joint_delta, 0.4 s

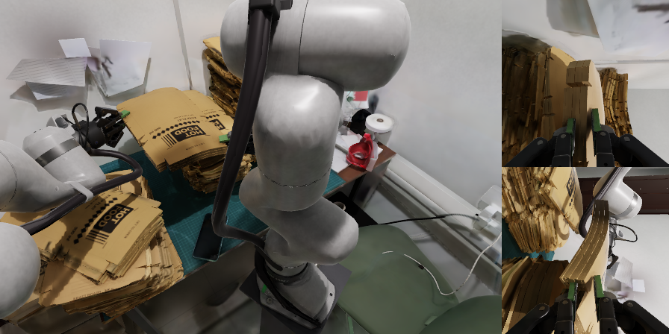R joints -93 -12 23 -157 63 77 119, 302 -426 276, 66 74 -13, 7 11 99, 23. L joints -40 41 3 -82 -117 135 43, 627 -321 283, 22 -96 -14, 2 -14 99, 22. Camera -122 4 795, 42 -55 -72, -79 -61 0

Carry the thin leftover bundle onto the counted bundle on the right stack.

R485608493570478549502477 L469666503730570524395479
